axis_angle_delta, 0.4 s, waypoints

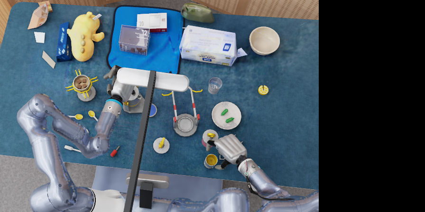R 224 -212 90, -33 55 -77, 86 51 0, 59, tips -19 89 129, -31 141 139, -27 82 75, -44 82 67, -61 88 57. L 444 174 180, 20 28 -94, 83 -56 1, 26, tips 32 94 113, 58 123 134, 54 83 87, 90 89 99, 80 91 59. Camera -82 -48 1505, 32 3 -95, 11 -99 0

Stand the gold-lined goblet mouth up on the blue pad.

right position: -0.2 0.0 -3.0; rotation: -0.10 0.02 0.99 1.1; gripper: 6.5; thumb: 0.0 0.0 0.0; index: 0.0 0.0 0.0
left position: 0.0 0.0 0.0; gripper: 3.4; thumb: 0.0 0.0 0.0; index: 0.0 -0.1 0.0; middle: 0.0 0.0 0.0
